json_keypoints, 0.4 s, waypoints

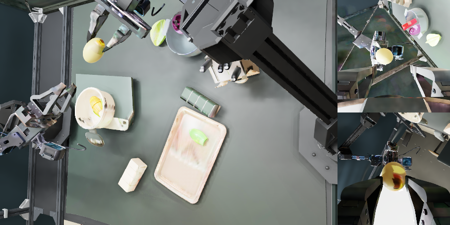R 171 33 239, -72 70 -2, -60 -63 -49, 33. L 77 124 244, 68 -67 -30, 7 46 -88, 54. Camera 0 -500 746, 4 55 -84, 4 -84 -55
{"right": {"points": [257.0, -50.3, 241.9, 187.0, 50.1, 251.9, 155.3, 16.9, 226.2]}, "left": {"points": [-4.7, 204.9, 279.5, 79.3, 141.4, 211.2, 73.8, 107.0, 276.5]}}

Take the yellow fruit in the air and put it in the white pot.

{"right": {"points": [255.2, -50.2, 252.1, 184.3, 48.9, 263.9, 155.5, 19.6, 239.7]}, "left": {"points": [11.9, 183.4, 251.2, 109.7, 115.0, 211.8, 86.9, 85.8, 276.7]}}
